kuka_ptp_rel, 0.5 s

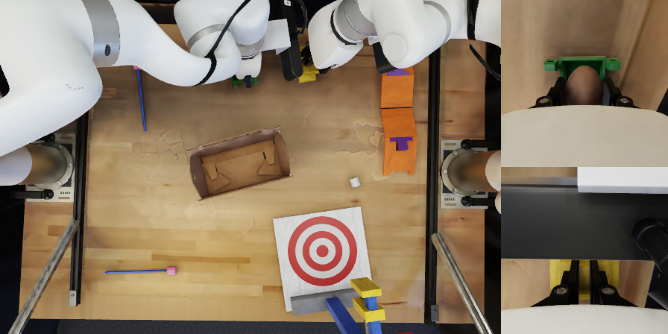R joints -38 4 5 48 26 32 115, 253 -105 117, -6 34 -94, 98 18 0, 10. L joints 28 30 -2 77 2 48 16, 255 40 43, 0 3 -100, 99 16 0, 44. Camera -20 20 860, 3 0 -100, 2 -100 0

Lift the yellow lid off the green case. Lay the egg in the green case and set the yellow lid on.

R: GRIP(0.0)
L: PTP_REL {A1 0.12, A2 0.03, A3 -0.11, A4 -0.10, A5 0.06, A6 0.00, A7 0.46}
L: GRIP(57.1)
